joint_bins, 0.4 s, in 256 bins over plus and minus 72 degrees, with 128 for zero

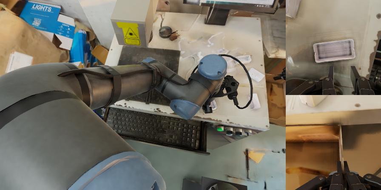R joints -116 -145 -72 -82 129 -128, 600 -511 -47, -5 72 -69, 100 3 -5, 4. L joints -120 -108 -119 -36 83 45, 370 -154 35, 3 -15 -99, -97 -23 0, 29. Camera 75 -5 755, 38 16 -91, 19 -98 -9

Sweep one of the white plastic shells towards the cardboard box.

128 128 128 128 128 128 0 124 119 134 139 121 125 83
